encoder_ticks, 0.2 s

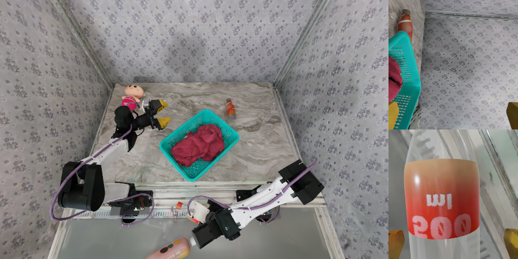R joints 117 85 48 -44 16 51, -80 -44 45, 18 27 -95, 89 -45 4, 89. L joints -9 76 37 35 56 -90, 333 121 248, 46 -89 -5, 7 -2 100, 93. Camera -113 -3 855, 50 0 -86, 0 -100 -1
3381,3010,2596,1551,2231,2628,89,1949,2908,2463,2449,2685,1026,93

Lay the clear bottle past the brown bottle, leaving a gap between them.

3372,3039,2565,1622,2203,2606,49,1949,2908,2463,2449,2685,1026,93
